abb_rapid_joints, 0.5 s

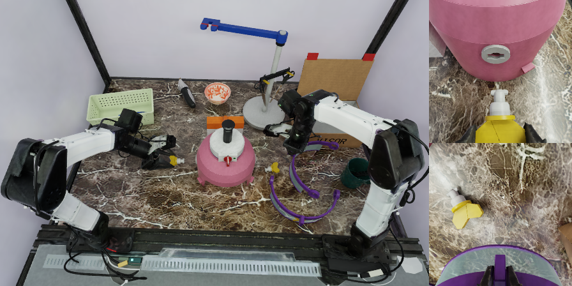R joints 34 108 87 -69 1 -31, 302 -222 93, 0 -1 -100, 88 -48 0, 10. L joints -15 86 46 -30 47 63, 248 199 95, 3 -78 -63, -100 -4 1, 41. Camera -198 36 863, 56 2 -83, 4 -100 0
T_ROB_R: MoveAbsJ [34.2,108.0,86.8,-69.0,0.9,-30.9], vmax, fine, tool0;
T_ROB_R: g_MoveTo 10.0;
T_ROB_L: MoveAbsJ [-15.1,85.9,45.8,-29.8,47.5,63.1], vmax, fine, tool0;
T_ROB_L: g_MoveTo 41.5;

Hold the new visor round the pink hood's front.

T_ROB_R: MoveAbsJ [46.0,96.2,84.4,-76.3,7.4,-36.5], vmax, fine, tool0;
T_ROB_R: g_MoveTo 0.0;
T_ROB_L: g_MoveTo 31.5;
